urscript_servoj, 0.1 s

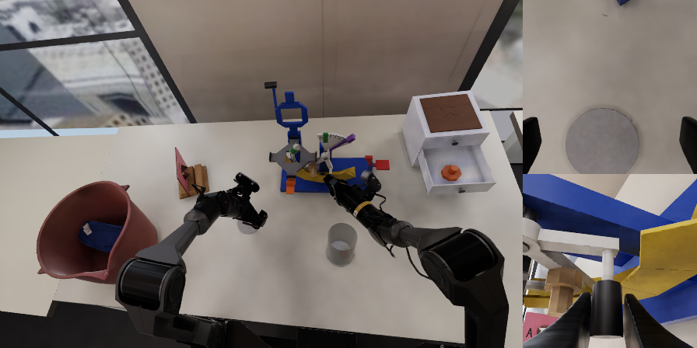R joints 33 119 -54 -9 -47 76, 439 -9 98, 76 59 -26, 0 -41 -91, 19. L joints -6 93 -50 -18 30 40, 347 228 79, 35 -17 -92, -52 -85 -4, 99. Camera -6 1 892, 50 22 -84, 12 -98 -18
servoj([0.5693, 2.0837, -0.9357, -0.1657, -0.8171, 1.3301]) # right
rq_move(206) # right
servoj([-0.1121, 1.6268, -0.8782, -0.3122, 0.5191, 0.6971]) # left
rq_move(3) # left

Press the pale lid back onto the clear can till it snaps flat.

servoj([0.5727, 2.0879, -0.9357, -0.1687, -0.8026, 1.3372]) # right
rq_move(255) # right
servoj([-0.0732, 1.6360, -0.8096, -0.4009, 0.4566, 0.7652]) # left
rq_move(1) # left
